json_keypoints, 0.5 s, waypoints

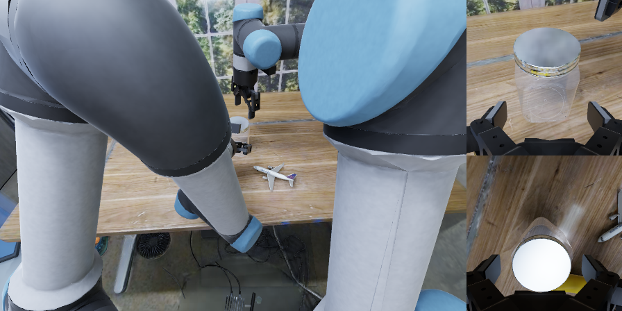R 627 -30 178, 0 0 -100, -91 -40 0, 85. L 545 19 102, 77 -27 -57, -33 -94 1, 85. Camera -2 55 616, 69 -5 -72, -8 -100 -1
{"right": {"points": [626.4, -29.9, 298.3, 674.8, -8.4, 178.5, 578.8, -50.7, 178.1]}, "left": {"points": [451.9, 52.0, 170.7, 527.5, -30.4, 102.5, 562.0, 68.7, 101.8]}}

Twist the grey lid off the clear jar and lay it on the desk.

{"right": {"points": [626.5, -25.2, 248.7, 673.4, -0.6, 129.0, 580.3, -49.0, 128.5]}, "left": {"points": [495.6, 28.0, 135.3, 575.4, -49.6, 66.3, 604.1, 51.4, 65.8]}}
